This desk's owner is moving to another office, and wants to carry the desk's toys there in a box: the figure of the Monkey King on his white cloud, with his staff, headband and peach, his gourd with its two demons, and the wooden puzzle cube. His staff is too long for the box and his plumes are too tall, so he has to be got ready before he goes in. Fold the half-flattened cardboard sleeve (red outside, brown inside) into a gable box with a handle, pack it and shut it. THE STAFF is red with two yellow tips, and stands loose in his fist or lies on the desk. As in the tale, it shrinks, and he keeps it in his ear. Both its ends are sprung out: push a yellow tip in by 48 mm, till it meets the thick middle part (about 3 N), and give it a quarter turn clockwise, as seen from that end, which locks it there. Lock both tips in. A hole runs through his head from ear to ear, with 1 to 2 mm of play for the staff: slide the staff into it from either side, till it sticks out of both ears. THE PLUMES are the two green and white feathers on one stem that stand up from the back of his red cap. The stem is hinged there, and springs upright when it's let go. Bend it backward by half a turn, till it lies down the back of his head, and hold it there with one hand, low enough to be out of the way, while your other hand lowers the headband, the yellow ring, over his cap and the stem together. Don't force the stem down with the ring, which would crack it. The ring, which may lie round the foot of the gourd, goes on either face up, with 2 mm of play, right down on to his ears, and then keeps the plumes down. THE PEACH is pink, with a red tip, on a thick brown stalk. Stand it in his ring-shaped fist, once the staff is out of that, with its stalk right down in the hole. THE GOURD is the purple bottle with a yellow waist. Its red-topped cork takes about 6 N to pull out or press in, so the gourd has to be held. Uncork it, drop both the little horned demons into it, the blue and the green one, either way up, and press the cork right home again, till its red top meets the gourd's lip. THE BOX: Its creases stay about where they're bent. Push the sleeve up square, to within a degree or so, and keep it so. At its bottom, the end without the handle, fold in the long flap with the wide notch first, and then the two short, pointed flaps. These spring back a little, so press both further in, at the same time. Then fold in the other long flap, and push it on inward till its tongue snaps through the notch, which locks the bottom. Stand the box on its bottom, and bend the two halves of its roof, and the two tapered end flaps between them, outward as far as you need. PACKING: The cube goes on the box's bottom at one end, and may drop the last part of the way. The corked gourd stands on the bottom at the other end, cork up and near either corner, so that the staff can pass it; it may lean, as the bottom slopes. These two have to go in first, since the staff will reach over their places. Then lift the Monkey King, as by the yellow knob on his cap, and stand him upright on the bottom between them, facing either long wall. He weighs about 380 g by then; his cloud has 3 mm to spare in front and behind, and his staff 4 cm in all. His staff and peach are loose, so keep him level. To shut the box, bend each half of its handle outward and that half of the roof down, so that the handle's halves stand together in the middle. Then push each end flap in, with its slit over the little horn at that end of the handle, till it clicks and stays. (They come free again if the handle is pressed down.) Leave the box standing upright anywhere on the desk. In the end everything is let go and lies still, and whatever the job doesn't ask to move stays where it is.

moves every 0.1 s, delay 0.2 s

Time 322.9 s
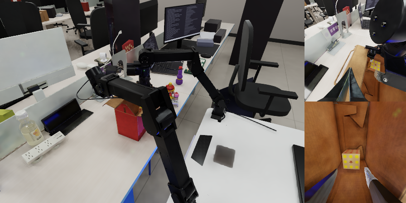C537 R491642444496600495411499545065 L457616435509549587599501489000

R498463491499500510500
R498447492498500514500
R500445495498500514500
R508449508498510513500
R515451516498520512500
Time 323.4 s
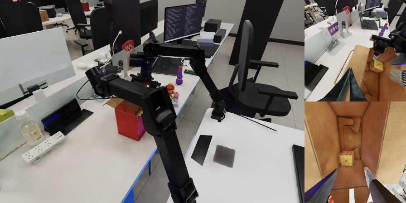C537 R489628442483598493411488544065 L457616435509549587599501489000

R525462534497533514500
R533475547496542515500
R536486556496543516500
R535489558496540516500
R536496558496536514500
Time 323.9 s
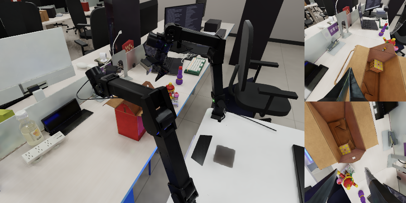C537 R503610455463593501440475576065 L457616435509549587599501489000

R537499558497534514500
R538502559498533513500
R538503559498532513500
R538506559497531512500
R537508558497530513500
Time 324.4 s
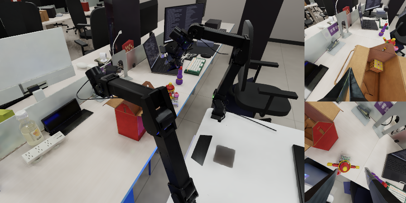C537 R524609482451584522495473596065 L457616435509549587599501489000

R536511559497530513500
R536513559498531513500
R535516560498533514500
R534518561498535515500
R528523558497538517500
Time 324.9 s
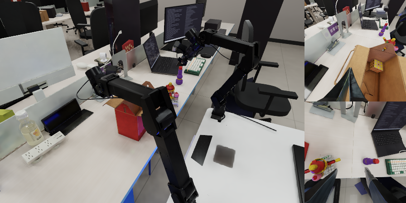C537 R545615509453578542547481586065 L457616435509549587599501489000

R523527554497541517500
R513524540499529512500
R505518528501516507500
R500508515502506504500
R500503508502503502500
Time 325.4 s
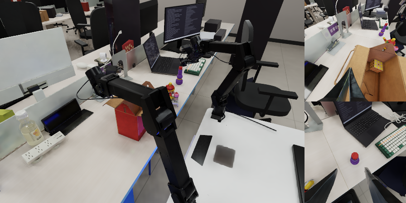C537 R557628530466573559586498552065 L457616435509549587599501489000

R500499505
R500499504
R500499504
R500499504
R500499503
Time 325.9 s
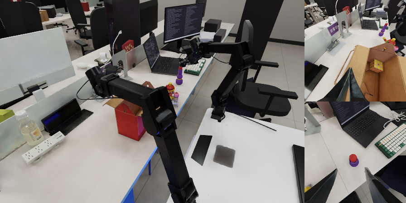C537 R557630532466572561587500549065 L457616435509549587599501489000

R500500502
hold
hold
hold
hold
